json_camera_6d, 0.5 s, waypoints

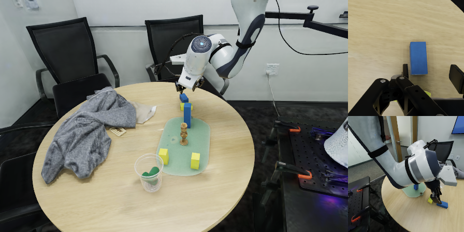R 65 -127 1038, -9 35 93, 96 -24 18, 60. Camera 651, -3 -77 -64
{"arm": {"position": [0.065, -0.127, 1.038], "rotation": [-0.282, -0.908, 0.308, 0.955, -0.235, 0.181], "gripper": 0.060}}

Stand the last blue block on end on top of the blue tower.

{"arm": {"position": [0.063, -0.106, 1.052], "rotation": [-0.287, -0.929, 0.234, 0.944, -0.232, 0.233], "gripper": 0.060}}
